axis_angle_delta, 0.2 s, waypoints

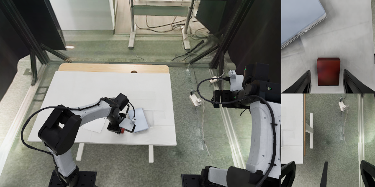R 274 -349 305, 45 1 -90, 1 -100 -1, 98. L 260 110 22, -2 -15 -99, -97 24 -2, 49. Camera -109 -2 903, 57 1 -82, 3 -100 1

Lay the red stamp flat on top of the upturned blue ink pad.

right position: 0.0 0.0 0.0
left position: -0.1 0.1 -0.8; rotation: 0.61 0.79 -0.03 1.6; gripper: 4.3
